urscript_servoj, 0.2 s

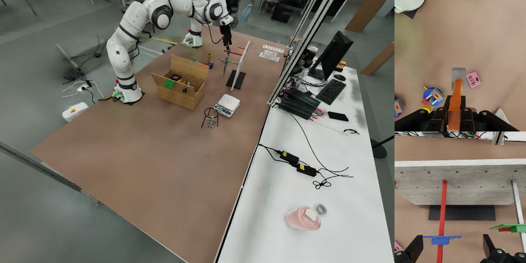R joints 52 41 7 -66 -29 124 63, 507 134 264, 44 8 -89, 14 -99 -2, 88. L joints -26 -42 6 -149 2 111 -146, 328 416 336, 6 -8 -100, 82 57 1, 15. Camera 847 -1159 868, -23 55 -81, 88 47 7
servoj([0.9084, 0.7195, 0.1260, -1.1605, -0.5024, 2.1670, 1.0946]) # right
rq_move(0) # right
servoj([-0.4602, -0.7304, 0.1090, -2.5947, 0.0411, 1.9390, -2.5515]) # left
rq_move(212) # left

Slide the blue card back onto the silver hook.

servoj([1.0149, 0.8065, 0.0358, -1.0822, -0.6242, 2.1908, 1.2434]) # right
rq_move(255) # left
